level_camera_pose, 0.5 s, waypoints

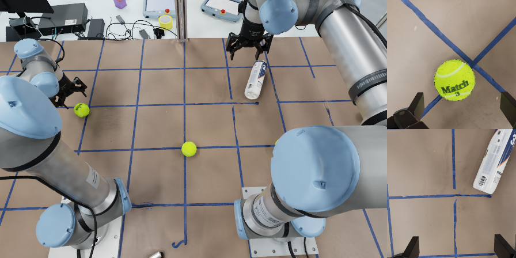R 193 574 577, 0 100 1, 100 0 2, 87. L -526 791 525, 0 100 1, 70 0 71, 88. Camera 888, 1 90 44, 100 -1 0
R548643394500600501600500502087 L368698381500600501570500571088

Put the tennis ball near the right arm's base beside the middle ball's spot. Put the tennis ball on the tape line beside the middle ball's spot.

L366700380500600501568500574088
